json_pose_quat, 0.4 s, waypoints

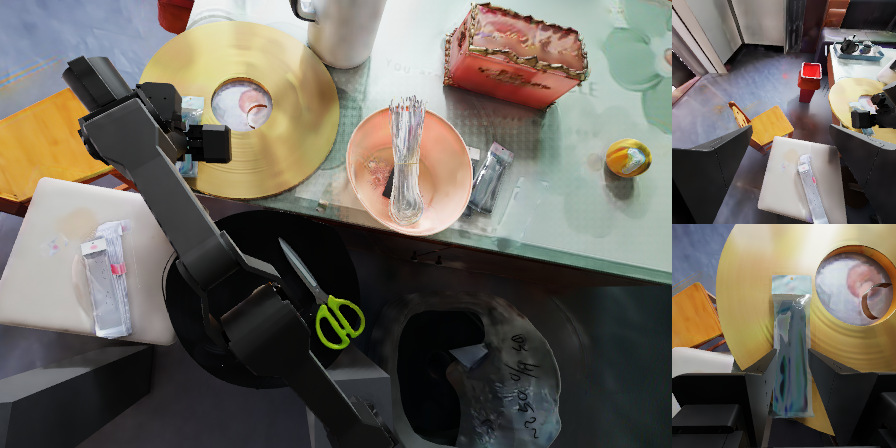R 499 0 32, 44 0 -90, 0 -100 0, 29. L 351 314 287, 78 2 -63, 1 -100 -2, 86. Camera 230 -192 602, 20 -14 -97, -3 -99 14
{"right": {"position": [0.499, 0.000, 0.032], "rotation": [0.002, -0.974, -0.001, -0.227], "gripper": 0.029}, "left": {"position": [0.351, 0.314, 0.287], "rotation": [0.012, -0.903, -0.001, -0.429], "gripper": 0.086}}

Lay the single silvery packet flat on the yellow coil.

{"right": {"position": [0.500, 0.000, 0.027], "gripper": 0.048}, "left": {"position": [0.351, 0.314, 0.288], "rotation": [0.012, -0.903, -0.001, -0.430]}}
